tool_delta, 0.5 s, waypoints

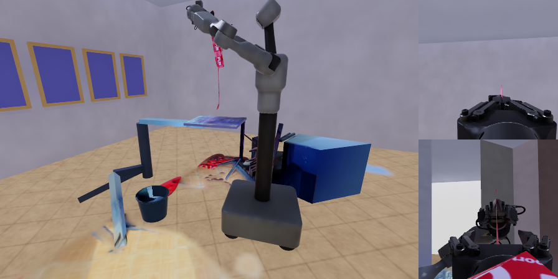R 27 -396 1628, -36 -14 -92, -93 0 36, 79. L 38 -447 1654, 39 -24 89, 91 1 -40, 2. Camera 311, 0 29 96, 100 2 0

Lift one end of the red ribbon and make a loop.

R500500500500500500501 L494500511499499500498
